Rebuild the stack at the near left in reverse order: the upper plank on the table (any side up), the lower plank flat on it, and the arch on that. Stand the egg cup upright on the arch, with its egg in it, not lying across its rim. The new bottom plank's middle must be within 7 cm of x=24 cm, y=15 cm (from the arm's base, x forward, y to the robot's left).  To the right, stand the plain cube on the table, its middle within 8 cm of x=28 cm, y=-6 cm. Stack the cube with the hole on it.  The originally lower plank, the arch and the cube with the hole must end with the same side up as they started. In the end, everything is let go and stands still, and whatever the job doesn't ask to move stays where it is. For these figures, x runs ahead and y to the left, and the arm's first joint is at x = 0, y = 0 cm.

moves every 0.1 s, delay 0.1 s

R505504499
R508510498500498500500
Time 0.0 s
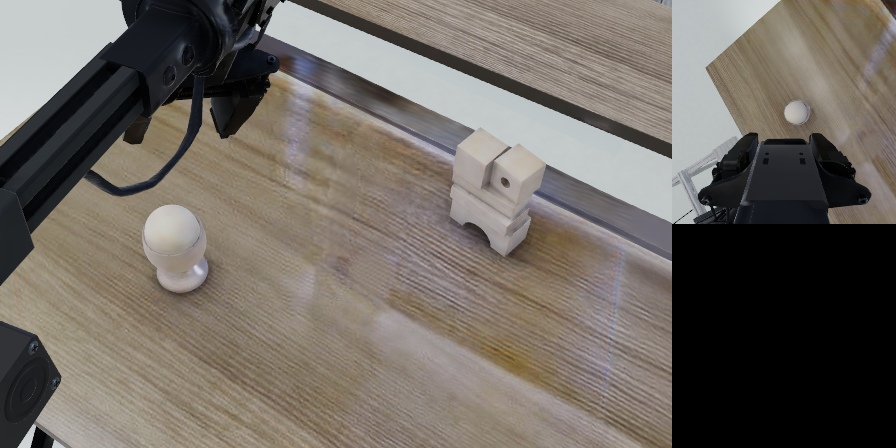C553 R475600345464592515413472461050

R519513498505497502500
R529515498509496504500
R541520495512496505500
R549524495514496505500
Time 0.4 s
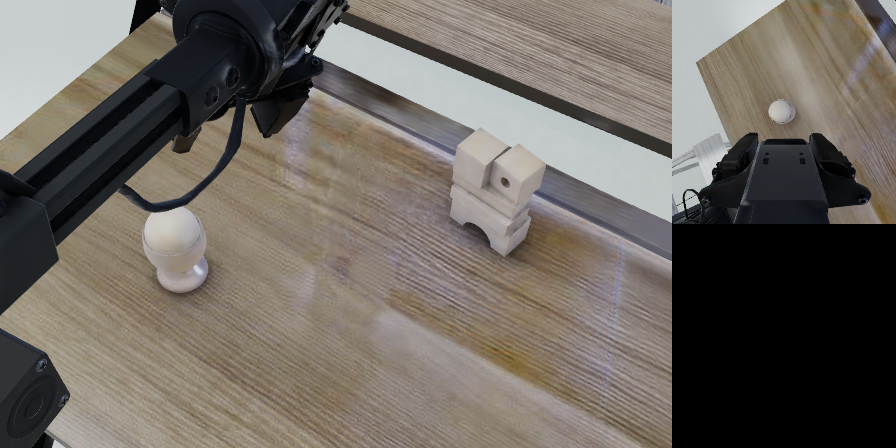C553 R485602345462589526417480448050

R555525494515497505500
R556523494516496504500
R557524494516496504500
R557525495516496505500
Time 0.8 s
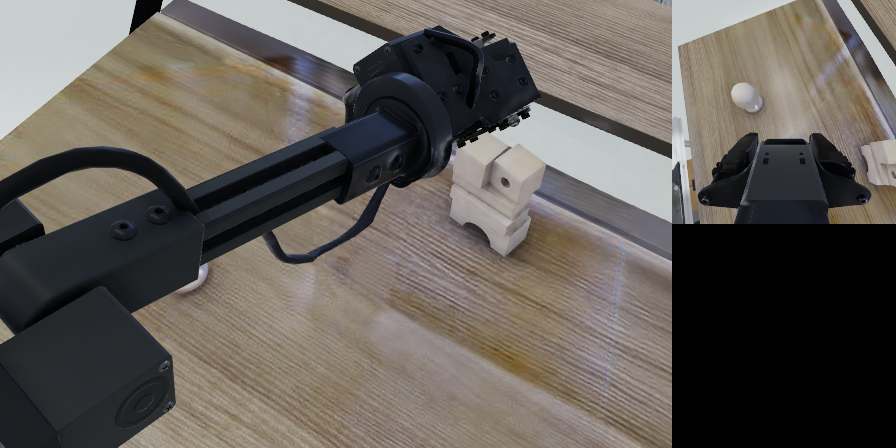C553 R510611344455578544425493435050

R550527494514496505500
R543529495512496505500
R531528496510496505500
R521526498509497504500
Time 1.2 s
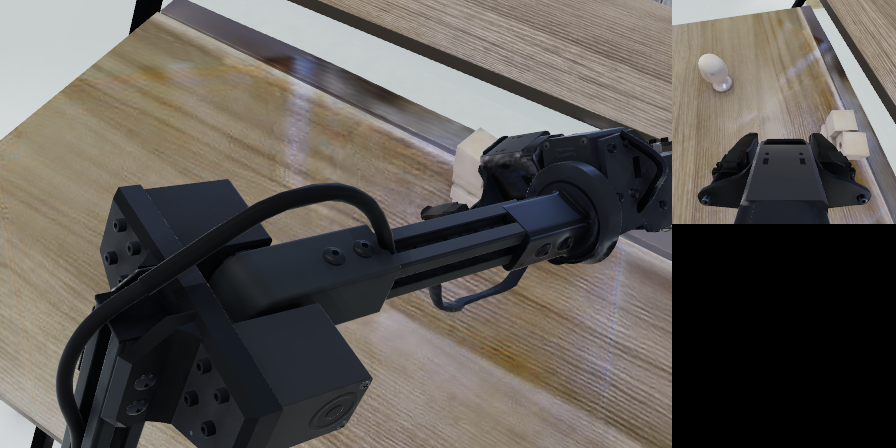C553 R525619343449569552429501429050

R511521500505499503500
R506516501
R502509501
R500505502
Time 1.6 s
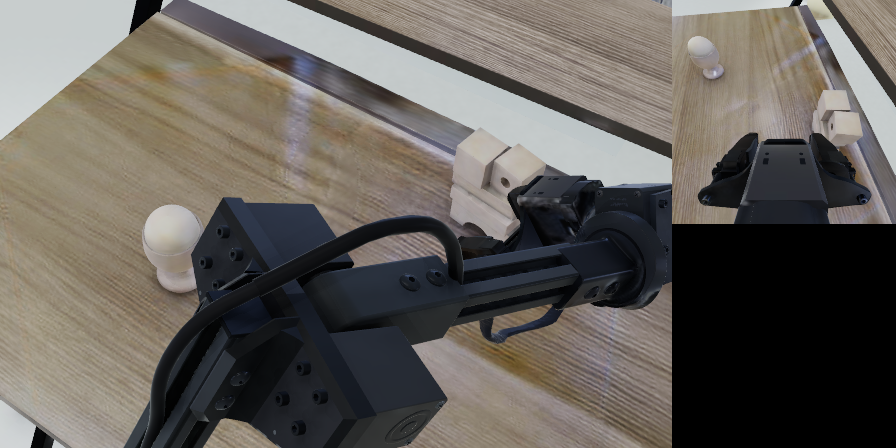C553 R528624343447566553430502429050

R499504501
R499503501
R499504501
R498504502
R499502501
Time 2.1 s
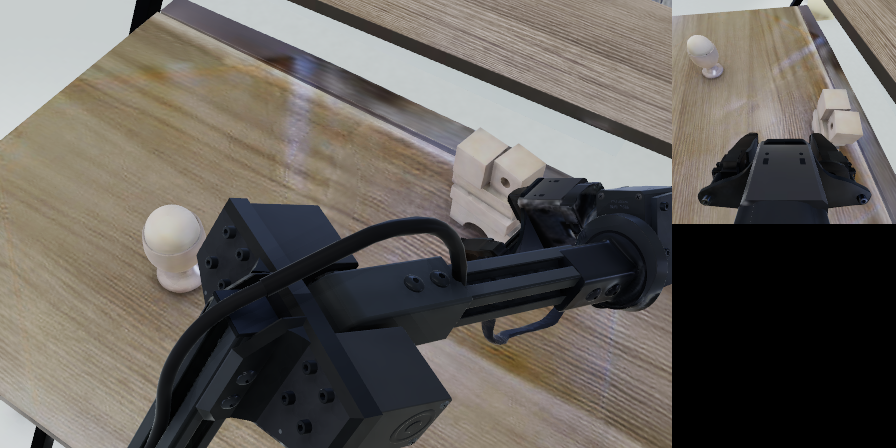C553 R528625343447565554430502428050

hold
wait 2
R503503500
R507505500
R517514501499499501500
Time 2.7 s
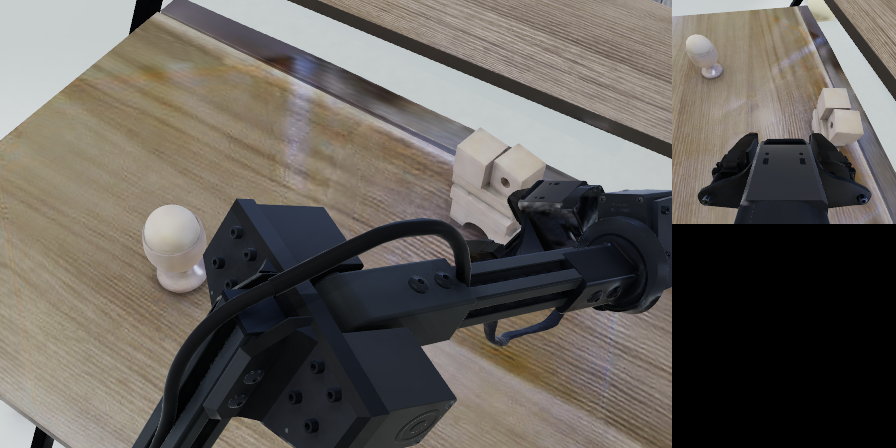C553 R529626343446565554430502428050

R525521501497498501500
R524531511
R518537520499500502500
R505534524
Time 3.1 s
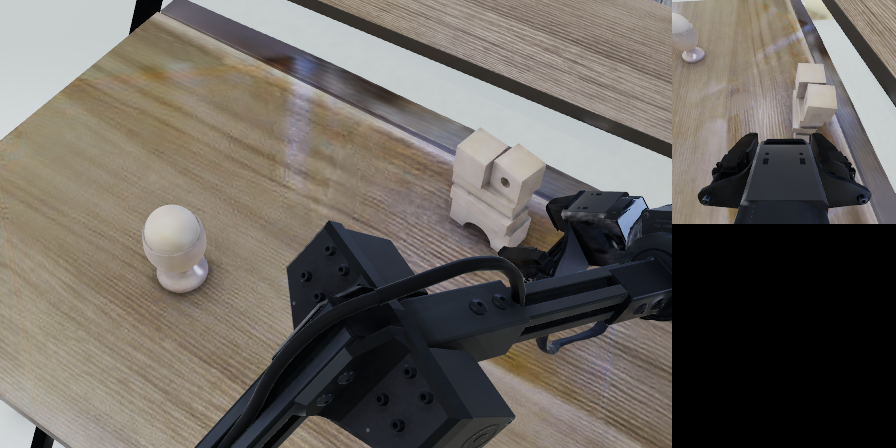C553 R540635347447565554430502429050

R495529525499500500500
R484516524498499500500
R478506521498497500500
R482502514
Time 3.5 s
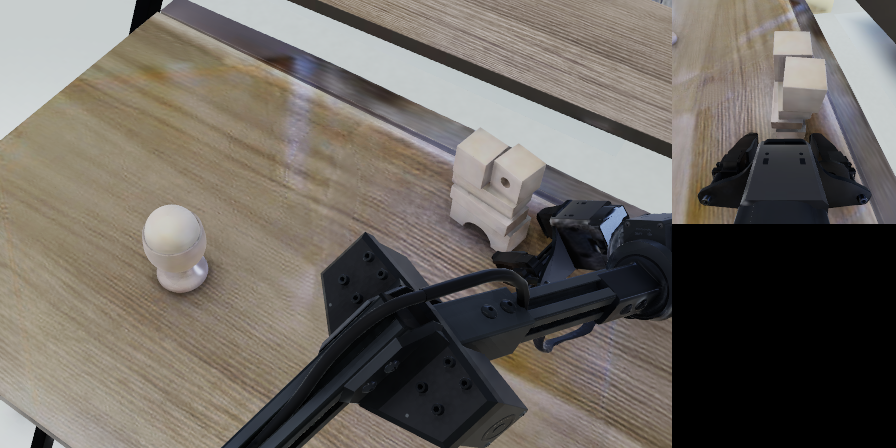C553 R537643355446566553431501428050

R488502509
R493500506499499500460
R495499503499500500460
R497498502499500500464
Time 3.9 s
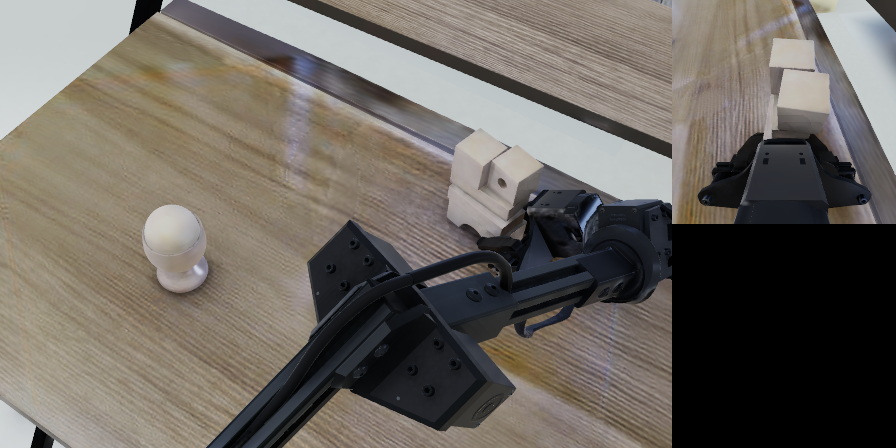C553 R535644356445566552431500427033

R496498502499500500468
R496498503499499500469
R496499503499499500468
R497499498
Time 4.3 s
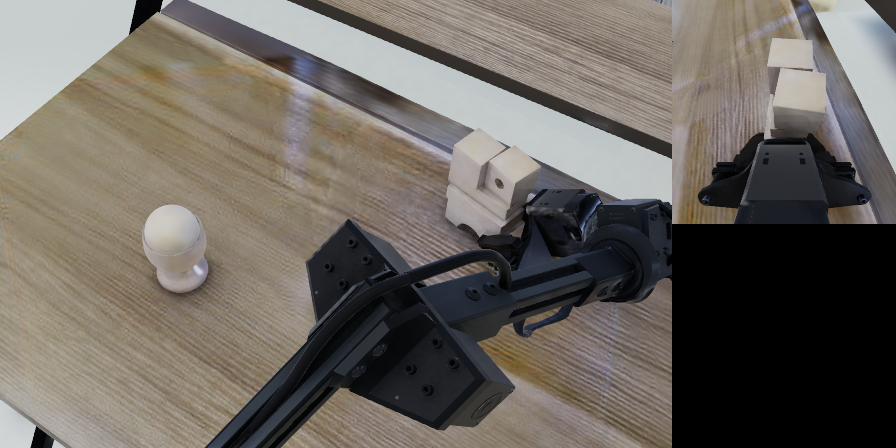C553 R535644357445566552431499428033

R498499494501499499490
R496499489502500499490
R494498485502502500490
R494498487
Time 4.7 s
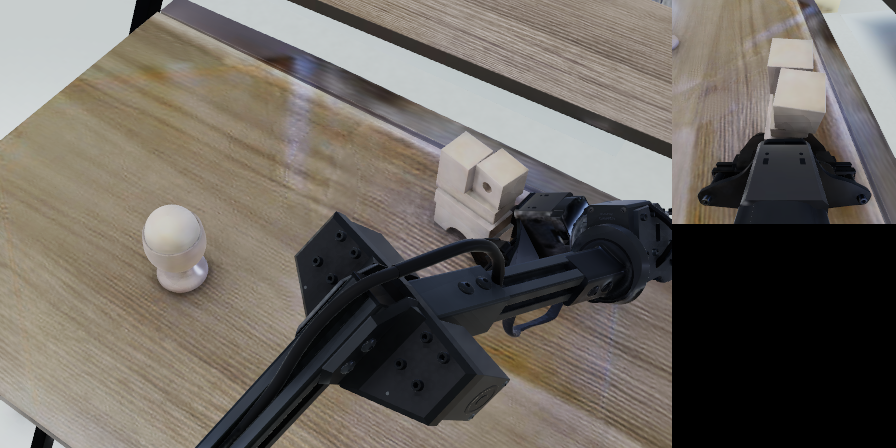C553 R531644354444565551432500426033

R498498491
R502498493
R503499496
R504499497
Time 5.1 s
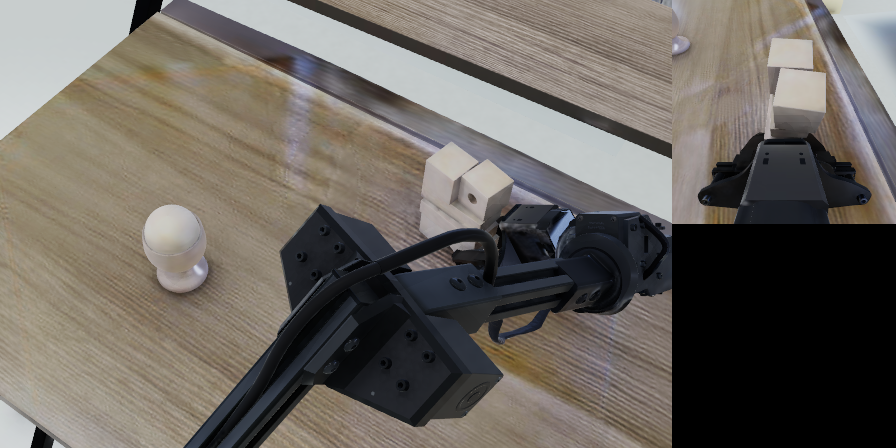C553 R529644353444565551432500427033

R504499497
R504498497
R505498497
R504499497
R503499499
hold
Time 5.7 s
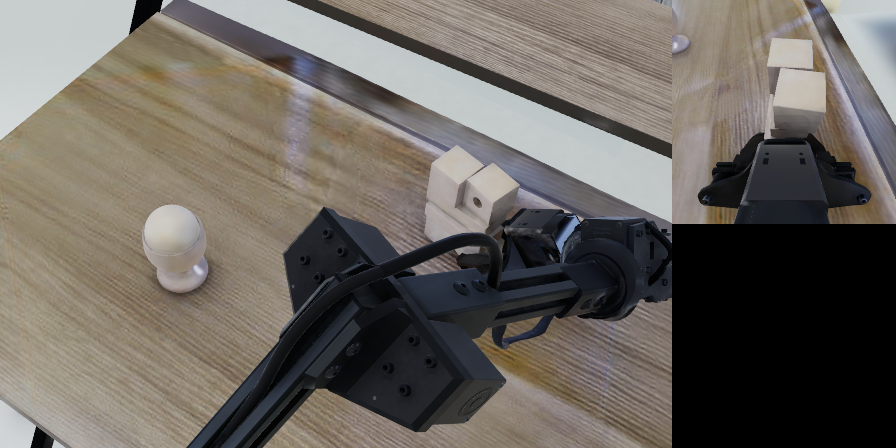C553 R530644352445565552431500427033

hold
hold
R500500500500499500514
R500499500500499500513
R500500500500500500510
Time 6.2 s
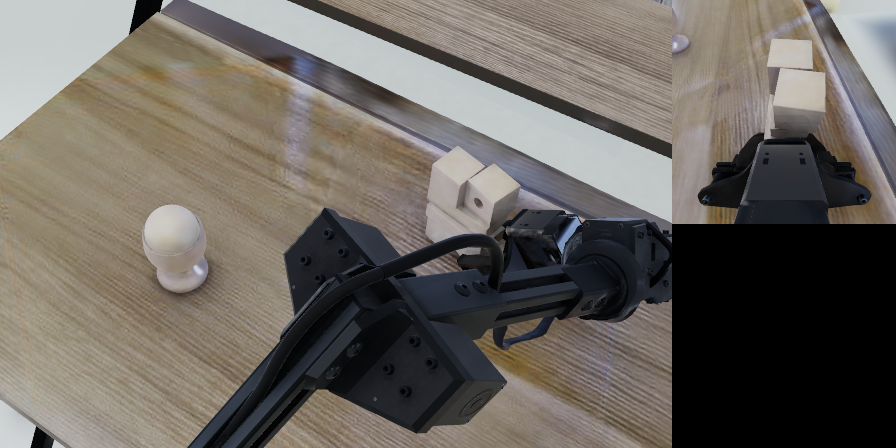C553 R530644352445565552431500428043

hold
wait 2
R503494498501500500507
R506489496502500500507
R512480490492500492500
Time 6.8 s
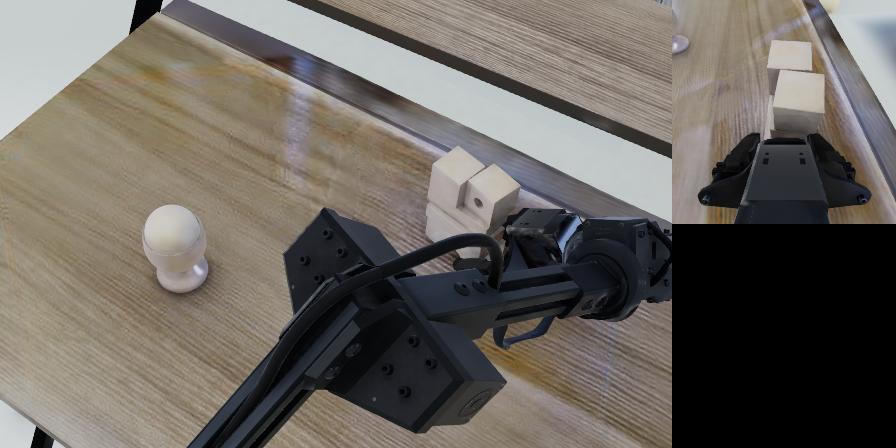C553 R531643351444564553431500427049

R518474485482501483500
R516462490478500477500
R510455497476499475500
R500455509476499473500
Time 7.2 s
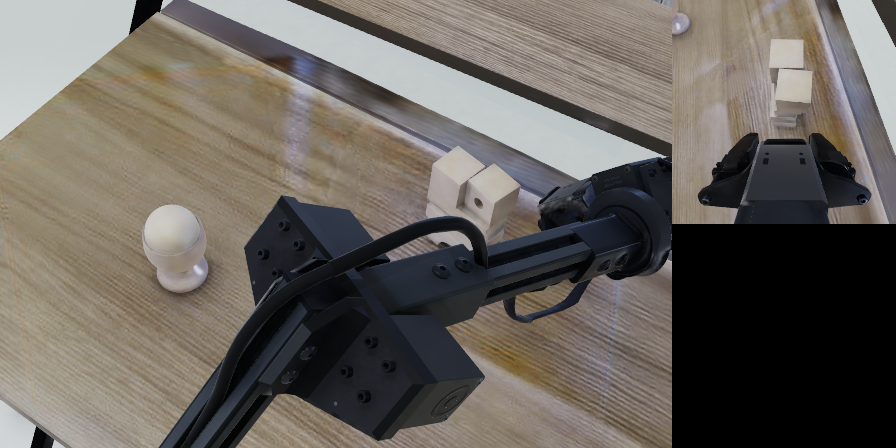C553 R539631344468589531427498431050

R489457521475498472500
R474472531480497478500
R465486537485496483500
R466498533492496491500
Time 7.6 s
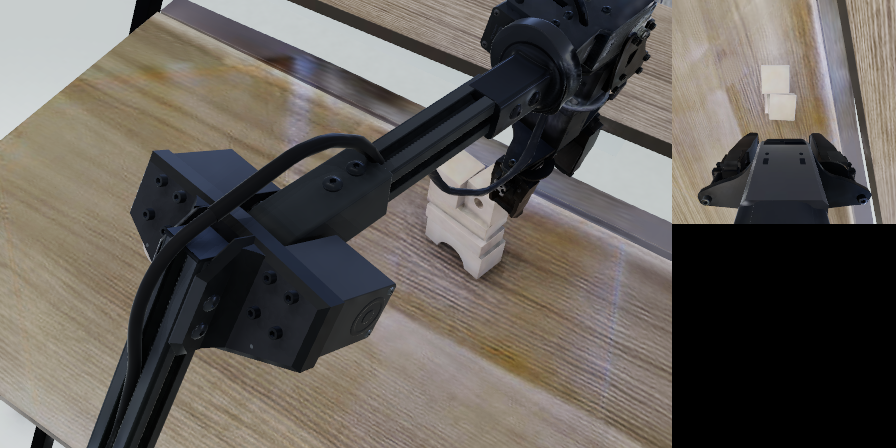C553 R533618352499600503426501432050

R470506530499496497500
R481510517499498499500
R488513507497499500500
R495510501
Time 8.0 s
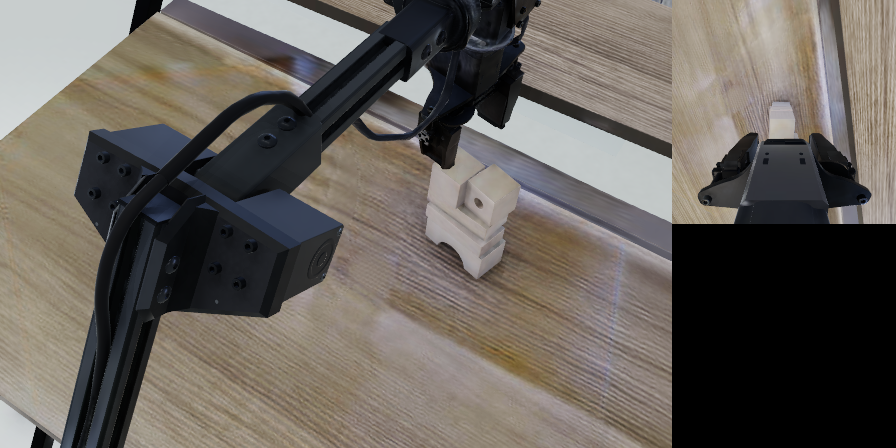C553 R525619360501600503428503431050

R497506501
R498505501
R498505500
R498505501
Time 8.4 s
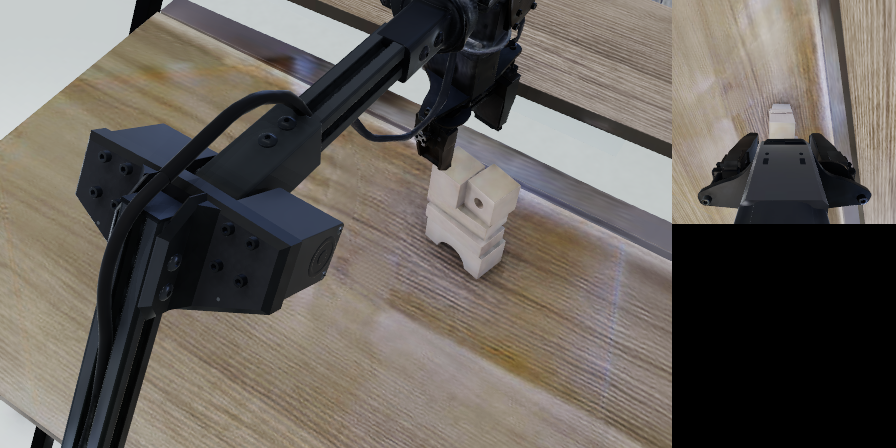C553 R524619360501600502428502431050

R498504501
R499502501
hold
hold
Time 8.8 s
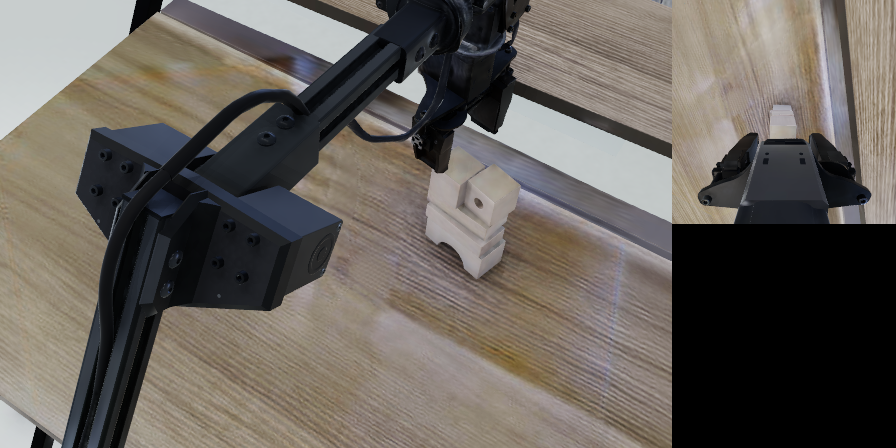C553 R524620360501600501428502430050

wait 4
R499505499
R498512498
R498519498499500501500
R498523499
R498520499
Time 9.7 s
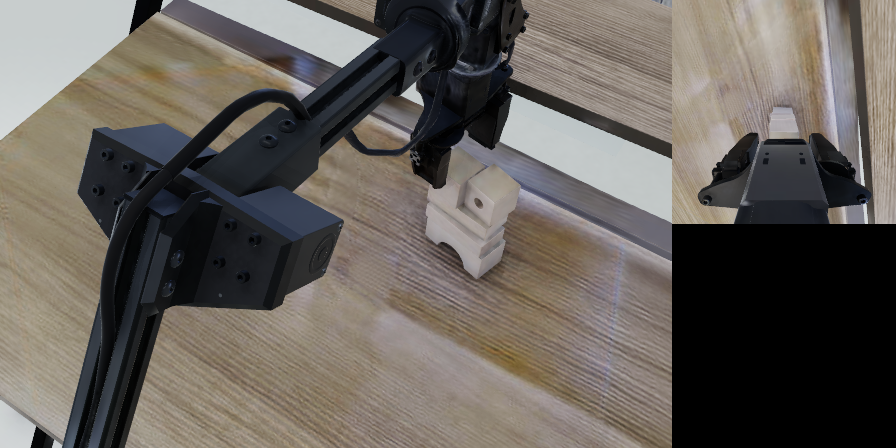C553 R524627360502600501428502430050

R499514498
R499506500499500501460
R499502500500501500460
R499501500500500500464
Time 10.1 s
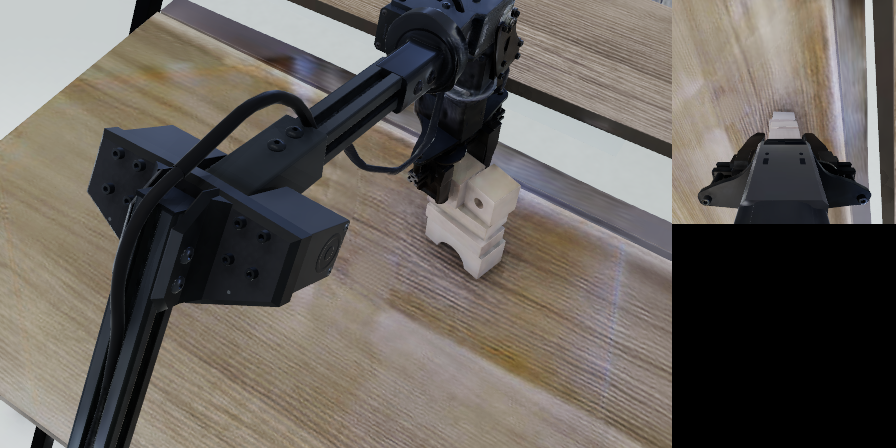C553 R524630359501600500428501431029

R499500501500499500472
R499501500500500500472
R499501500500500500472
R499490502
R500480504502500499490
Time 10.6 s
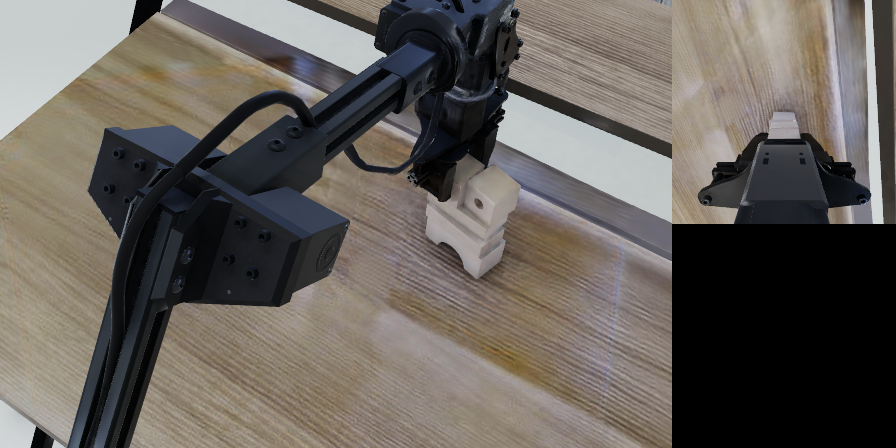C553 R524630359501600500428500431029

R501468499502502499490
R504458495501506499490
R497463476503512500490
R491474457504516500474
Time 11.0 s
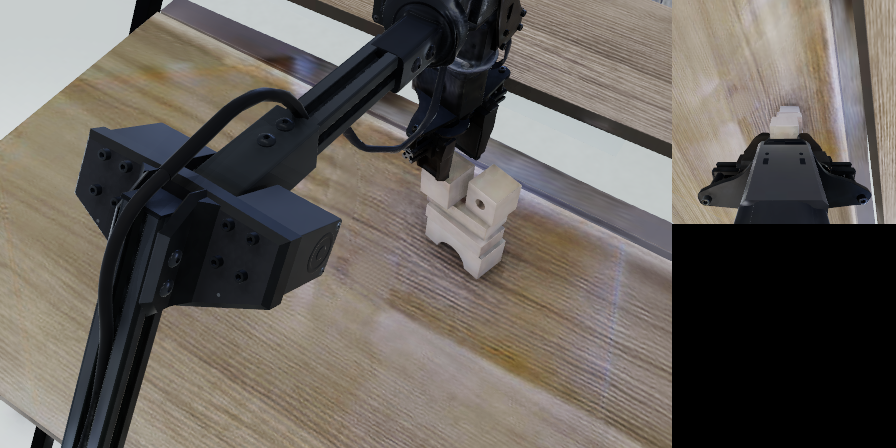C553 R522619357501600499424500435008

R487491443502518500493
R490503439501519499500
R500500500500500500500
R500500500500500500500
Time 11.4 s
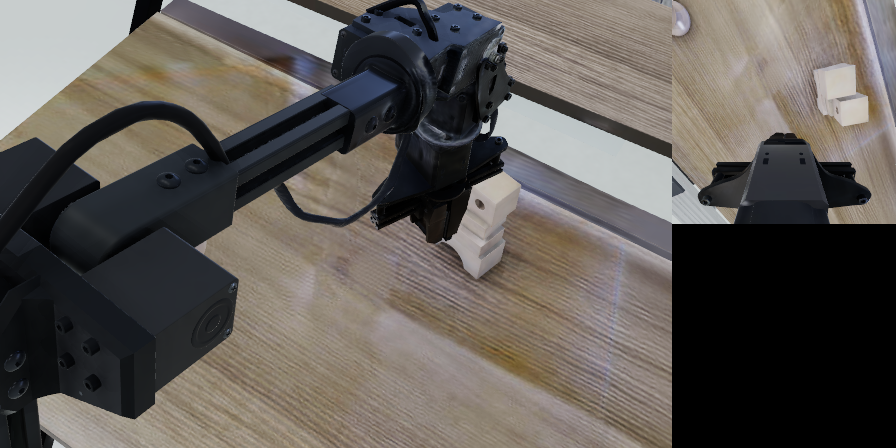C553 R519619341501600500414501450000

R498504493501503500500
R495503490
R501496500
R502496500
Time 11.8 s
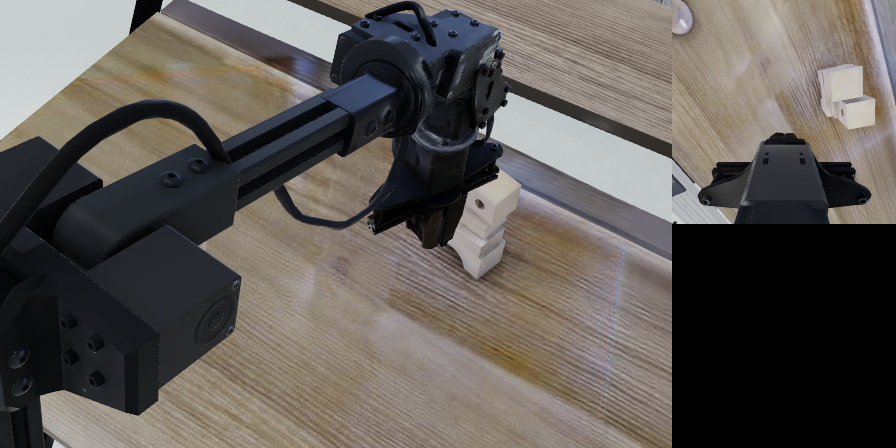C553 R517621339500600498414499449000

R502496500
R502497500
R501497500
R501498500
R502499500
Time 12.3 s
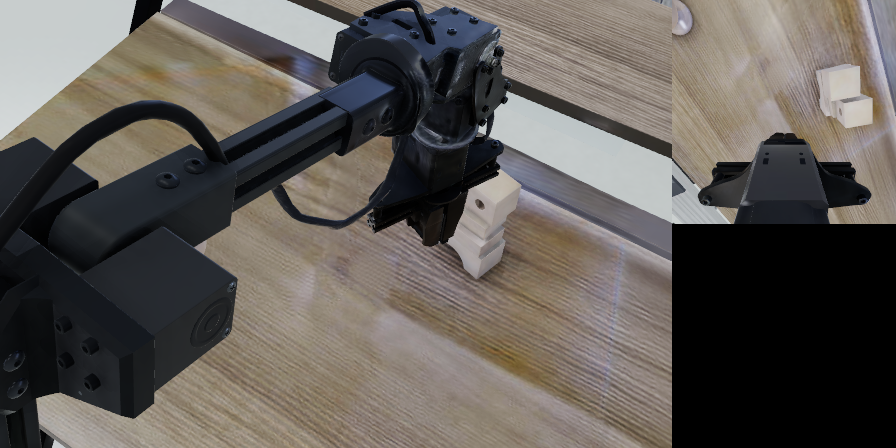C553 R517621339500600498414499450000

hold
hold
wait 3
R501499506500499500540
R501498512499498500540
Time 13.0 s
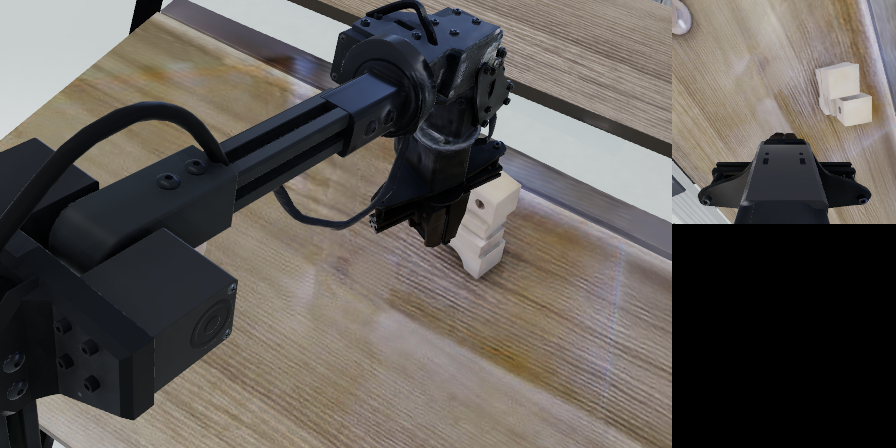C553 R518620339501600499414500450011

R504497521500493500539
R505498528500487501520
R505501535500485501507
R504504539500486501500
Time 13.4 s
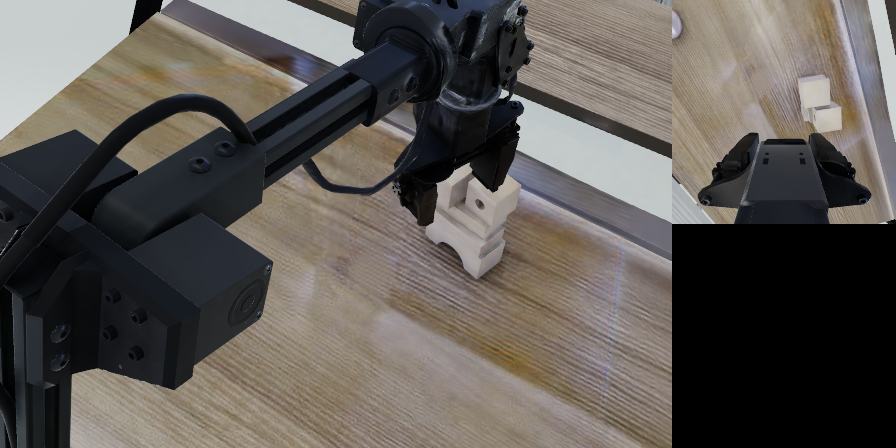C553 R523617350502600501420503440050

R502510534499488501500
R500514526499490502500
R497516515499493502500
R495517507499496501500
